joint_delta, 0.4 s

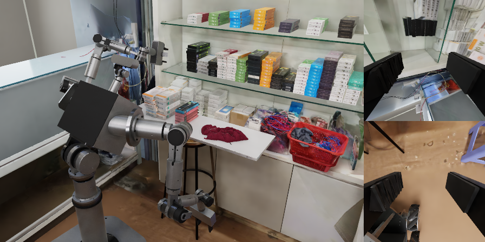R joints 119 -89 -60 -79 12 52 -10, 491 -394 -365, 26 2 -97, 2 -100 -2, 72. L joints -103 67 53 -97 -70 78 -13, 862 245 440, 89 30 -34, -32 -10 -94, 72. Base. Camera -549 -1116 928, 68 58 -44, 65 -76 0

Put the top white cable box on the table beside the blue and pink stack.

B515512487
